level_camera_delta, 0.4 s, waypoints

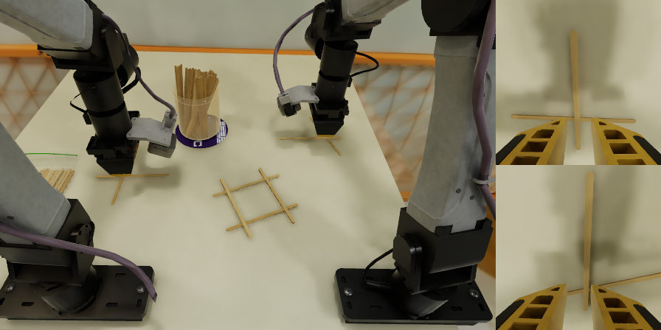R 168 421 510, 1 100 -2, -2 2 100, 19. L -213 419 393, -1 100 -1, 8 -1 -100, 20. Camera 454, 2 72 69, 100 -3 0

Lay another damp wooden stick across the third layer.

R500523504500499500501 L501525499499500500501
